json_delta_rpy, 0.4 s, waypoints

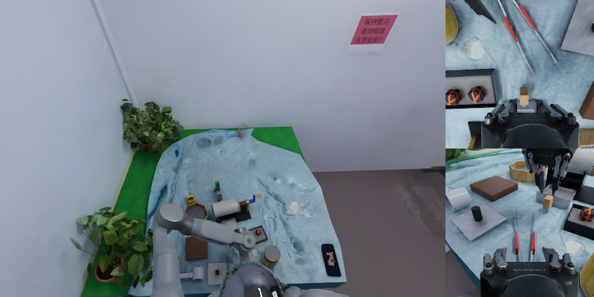R 246 -68 27, 58 58 -57, 71 -71 0, 65. L 388 -11 68, 34 7 -94, -21 98 0, 29. Camera -54 47 1345, 67 -1 -75, -5 -100 -2

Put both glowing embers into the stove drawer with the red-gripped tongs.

{"right": {"position": {"x": 17.8, "y": 16.2, "z": -14.2}, "rotation": {"roll": 0.2, "pitch": -0.3, "yaw": -0.3}}, "left": {"position": {"x": 0.1, "y": 0.0, "z": 0.2}, "rotation": {"roll": 0.0, "pitch": 0.0, "yaw": 0.1}}}
